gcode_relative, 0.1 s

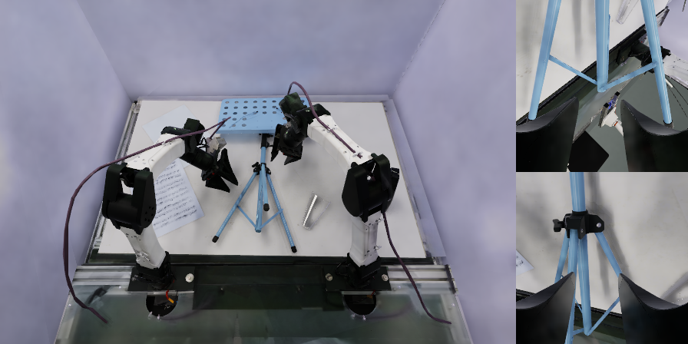R 368 -72 143, 22 28 -93, -13 -94 -32, 46. L 268 92 150, -14 -76 -63, 12 -65 76, 45. Camera -165 2 957, 51 0 -86, 0 -100 0

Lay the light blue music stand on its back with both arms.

M2
